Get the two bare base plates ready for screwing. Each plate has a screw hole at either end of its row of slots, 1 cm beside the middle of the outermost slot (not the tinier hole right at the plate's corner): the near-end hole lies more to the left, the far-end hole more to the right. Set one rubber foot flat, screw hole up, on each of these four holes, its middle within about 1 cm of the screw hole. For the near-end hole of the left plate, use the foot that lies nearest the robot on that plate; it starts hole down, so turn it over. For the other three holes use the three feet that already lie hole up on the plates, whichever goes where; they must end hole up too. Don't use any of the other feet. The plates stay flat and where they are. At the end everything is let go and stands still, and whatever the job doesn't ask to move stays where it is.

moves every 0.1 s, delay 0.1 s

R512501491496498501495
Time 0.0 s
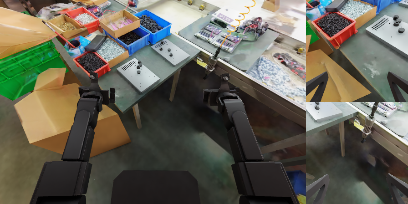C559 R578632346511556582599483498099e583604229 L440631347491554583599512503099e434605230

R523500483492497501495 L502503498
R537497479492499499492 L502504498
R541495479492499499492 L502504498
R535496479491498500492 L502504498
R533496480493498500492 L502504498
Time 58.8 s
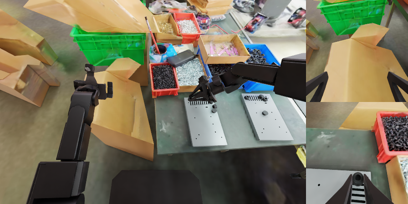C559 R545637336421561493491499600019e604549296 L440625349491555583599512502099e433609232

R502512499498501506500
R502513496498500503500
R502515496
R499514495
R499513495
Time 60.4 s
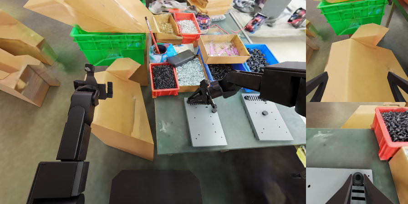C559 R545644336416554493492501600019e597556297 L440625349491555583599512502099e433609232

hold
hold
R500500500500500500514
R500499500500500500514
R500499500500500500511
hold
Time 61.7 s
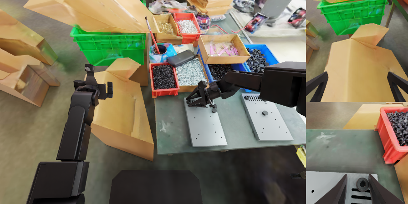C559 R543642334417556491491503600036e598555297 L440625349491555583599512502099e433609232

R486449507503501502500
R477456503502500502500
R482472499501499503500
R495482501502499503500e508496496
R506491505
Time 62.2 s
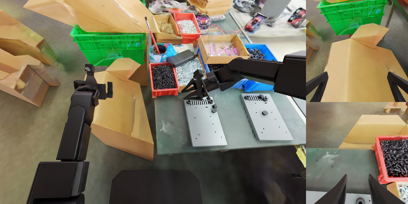C559 R534627334417555491490502599036e605548296 L440625349491555583599512502099e433609232

R507492506
R509496503
R509496503
R507496503
R502497501
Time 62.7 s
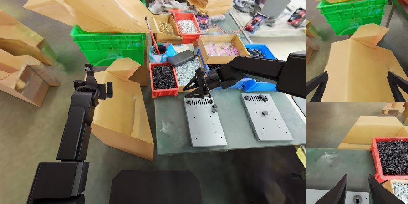C559 R536626335417555493491500600036e607547295 L440625349491555583599512502099e433609232

R500498501
R500498500
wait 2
R512499501499504497507
R523499502498508494507
R535498502498509493505
R539499501498509493500
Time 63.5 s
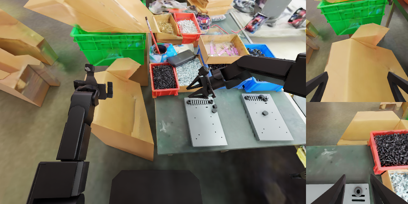C559 R542626336419559497498503600042e610546293 L440625349491555583599512502099e433609232

R523498501499505496500
R522498501499504496500
R526499501499505495500
R529497503499506496500
R535497504499506495500
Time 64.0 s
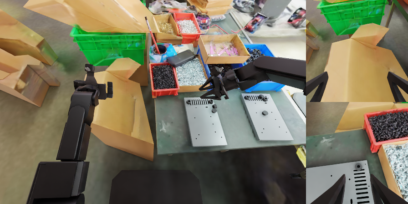C559 R556626335425566503509506599042e618543287 L440625348491555583599512503099e433609232

R535497505499506494500
R535498505499506495500e512495488
R541500504499507494500e513496487
R542500508500509494500
R542502503498508495500
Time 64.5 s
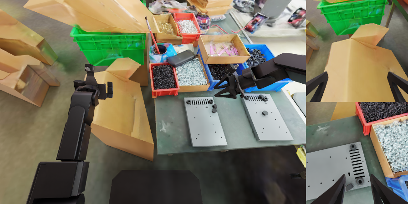C559 R571625337431572508518506598042e624540282 L440625348491555583599512502099e433609232

R543502503498507495500
R544501504498508494500
R545501504498508493500
R531500504499505495500
R531500505500505495500
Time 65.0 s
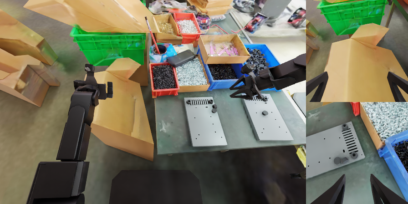C559 R589626337438577513529508595042e628538278 L440625348491555583599512502099e433609232

R534500503499505495500
R545500503498507494500
R536500504499506494500
R535500505500506494500e502499497
R535501503499505495500
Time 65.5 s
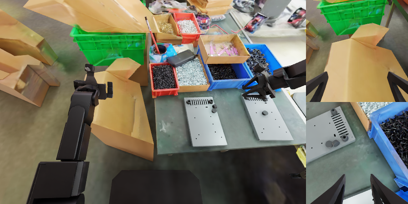C559 R603626337444581515536508593042e629536277 L440625348491555583599512502099e433609232

R542500507499508495500
R545505504498509493500
R542505505498508493500
R537506502498506494500
R534508506498507493500
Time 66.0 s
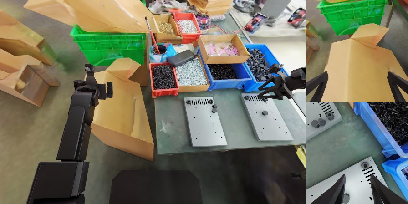C559 R623628337453586519547506588042e628536278 L440625348491555583599512502099e433609232

R530509509498507493500
R523508509499505494500
R523512508499506493500
R523516505498507493500
R517516504497506494500
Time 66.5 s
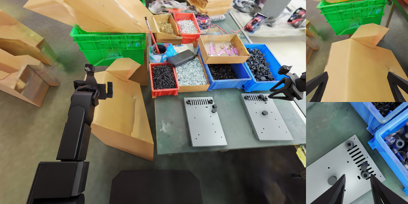C559 R637631338463590523557503582042e622540284 L440625349491555583599512502099e433609232

R510517502497505493500
R506513501498503495500
R505510500498503496500
R502511502499502497500 L500498501
R497513502
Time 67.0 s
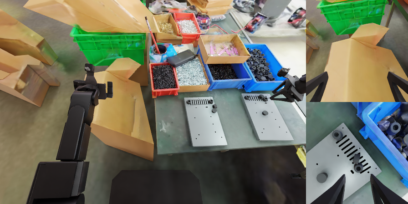C559 R643636338471593522563501578042e613546291 L440625348491556583599512502099e433609232

R492514505499501499500
R492516505499502498500 L499501502
R490515505 L499500502
R491509505 L499499502
R493508504 L499499501
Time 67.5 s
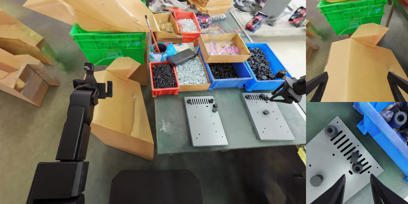C559 R643638338475594522566500575042e612548291 L440623348491556583599512502099e433609232

R494507504 L499499501
R495509504e501505499 L499499502
R495506504e502503499 L499499502
R493507505 L499498502
R499504502 L499498502
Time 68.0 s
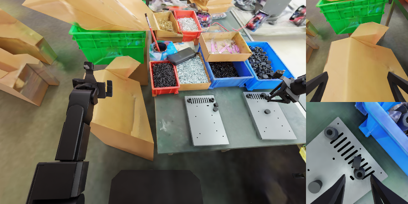C559 R638638342474594520564501577042e610546294 L437621347490556582599512504099e432608231

R501506502 L499498502
R500505502 L499499502
R501505501
R501502501 L498501500
L498501500
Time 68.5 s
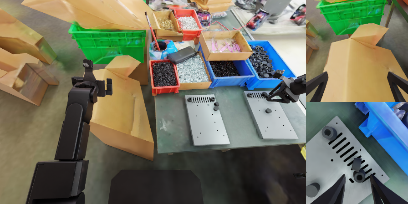C561 R639638337474594521565501576042e610547289 L439619345491555583599512503099e432608230

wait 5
R499501501
R499502501
R499502501
R499502501
hold
hold
R500501500500500500495
R500501500500500500495
R500501500500500500492
R500501500500500500492
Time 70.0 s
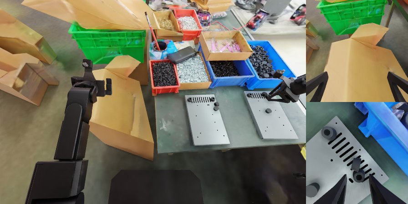C561 R639638337474594521565501576037e610547289 L438619345491555583599512503099e431608230

R500501500500500500492
R500501500500500500492
R500501500500500500492
R500501500500500500492
R500501500500500500492
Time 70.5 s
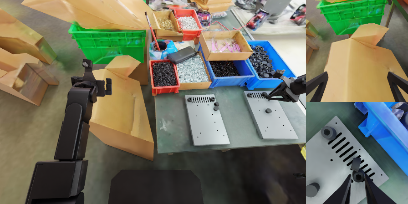C561 R639638337474594522565501576022e610547289 L438619345491555583599512503099e431608230

R500501500500500500492
R500501500500500500492
R500501500500500500495
R500501500500500500506
R502496499
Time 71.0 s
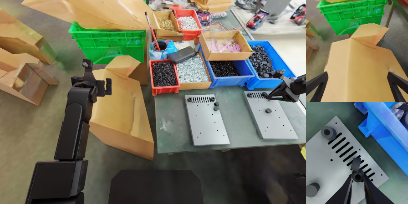C561 R639638337474594522565501576019e610547289 L438619345491555583599512503099e431608230

R501492499
R502491499
R502487499e504487498 L501501498
R502484498 L501501497
R508481502500504500500 L501501497
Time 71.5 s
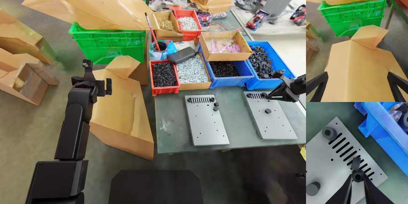C561 R639638337474594522565500576019e610546289 L438619346491553584599512503099e431608230

R513475505500508500500e507485499 L502502496
R512482508502507501500e508490498 L502501497
R512481509503507501500 L502504497
R511495502501505500500 L501503499
R507501503502503501500 L501506498
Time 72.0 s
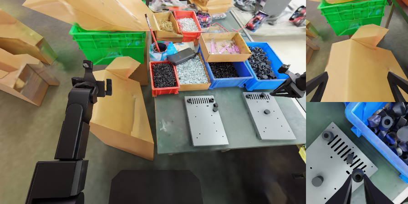C559 R641632344476595522569501573019e611543294 L437620348490555583599512504099e432608232

R504506502 L501505499
R504510501 L501505500
R507501502501504500500 L500506500
R507501502501504500500 L500505501
R506501503502503501500 L500506500
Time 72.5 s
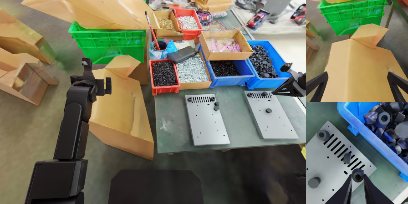C561 R643632339477595522572501570019e612543289 L439617345491555583599512503099e431608230

R503505502 L500504499e500510501
R507499503501503501500e507504496 L500503500e499512503
R503502504e505507498 L500505501
R501506506 L500508500
R503511501 L501507500
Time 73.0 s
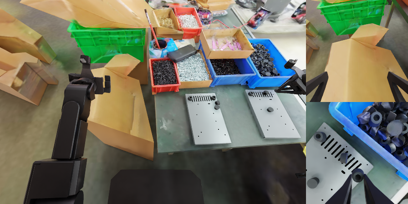C559 R649625343477594524574501567019e619538291 L443611348491556583599512503099e436605233

R503510500 L501505500
R503506500 L501505501
R503507500 L500506500
R503503500 L500505499
R504505499 L500503500
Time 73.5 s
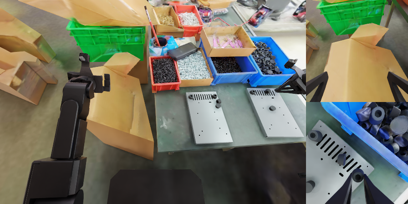C559 R646628343477594524574501567019e616540291 L440612347490555583599512503099e433607233

R503502499
R503506500
R502503501
R502506501
R501503501 L500504499
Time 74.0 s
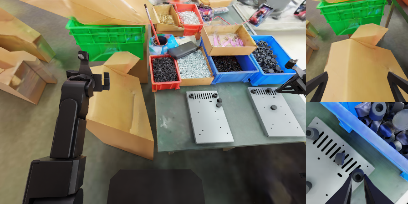C560 R647631335479595524577501564019e614543284 L441613348494556583599512499099e429610234

R502506500
R501503500 L500502500
R502503500
R501502500
hold
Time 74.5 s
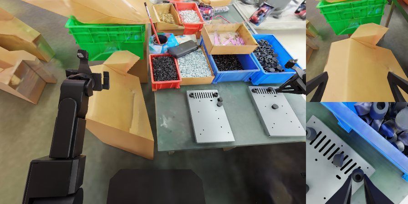C559 R642630343478595524574500567019e611542290 L435611347491555583599512503099e427609234

hold
R502499500
R502499500
R502500500
hold
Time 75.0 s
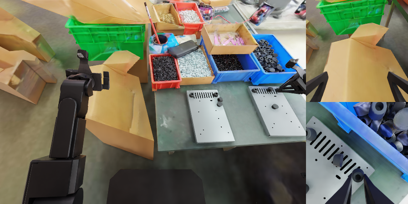C559 R642629343478594525575500567019e611542290 L435611347491555583599512503099e427609234

hold
hold
hold
R500501500500500500514
R501501500500500500514
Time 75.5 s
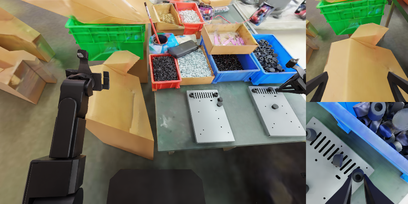C559 R642629343477594525575500567021e612542289 L435611347491555583599512503099e427609234

R501501500500500500510
hold
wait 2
R500496500500500500506
R500491500500500500506
R500493500 L500503499
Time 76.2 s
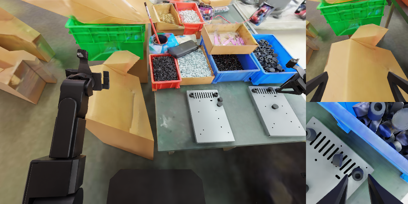C559 R642629343477594525575500567035e612542289 L435610348491554584599512503099e427609234

R500491500 L500503497
R500490500 L500504497
R500489500 L500505497
R500488500e506489496 L500505497
R502491498e508490494 L501506497
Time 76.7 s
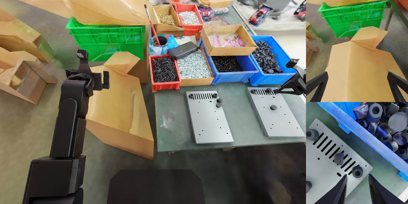C560 R648630335479594525577500564036e616542283 L441611349494553585599512499099e429610235

R500489499 L501508496
R500490497 L501507495
R499490499e500489500 L502507495
R497487499e503489497 L501508496e503491493
R502477493495499497500e524482474 L502510494496500499500e503492494
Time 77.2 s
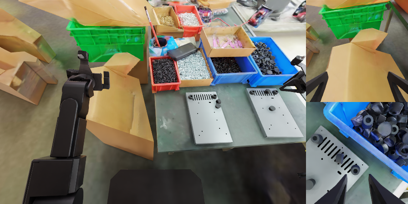C559 R649625343477593527575499566036e624537283 L440610349491552585599512504099e433607234

R499460493500497501500 L502505494497500500500
R511452488505499503500 L502503495
R510477486 L503506496
R499495496 L503507496
R489503504499497501500 L503507496
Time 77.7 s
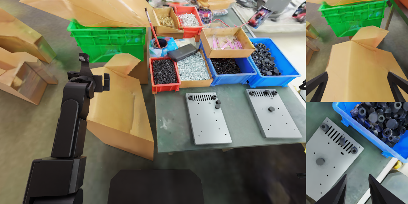C559 R655612337479594526576499565036e636531269 L440612348491554584599512503099e433607233

R488504505499497501500 L503507496
R489504506 L502506496
R490503506 L502504497
R493502504 L502502499
R498501501
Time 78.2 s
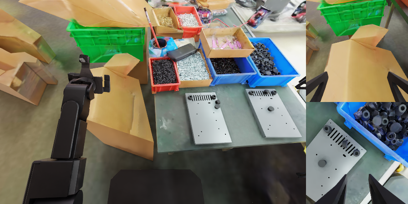C559 R652613338477594525574500567036e635531270 L440614347490554583599512503099e433607232

hold
hold
hold
hold
hold
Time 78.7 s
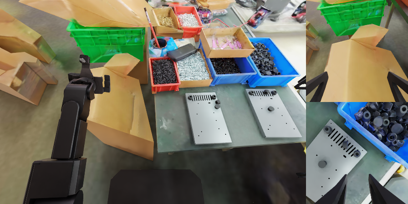C559 R652613338477594525574500567036e635531271 L440614347490554583599512503099e433607232

hold
hold
hold
hold
hold
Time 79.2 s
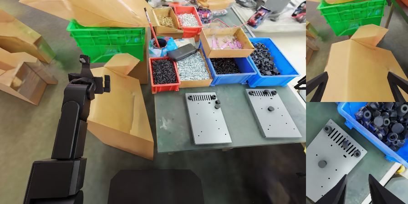C559 R652613338477594525574500567036e635531271 L440614347491554583599512503099e433607232

hold
hold
hold
hold
hold
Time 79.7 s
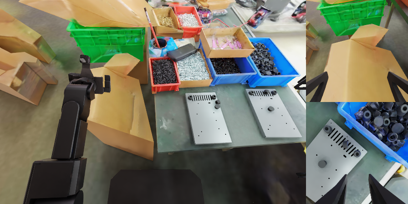C559 R652613338477594525574500567036e635531271 L440614347491554583599512503099e433607232

done
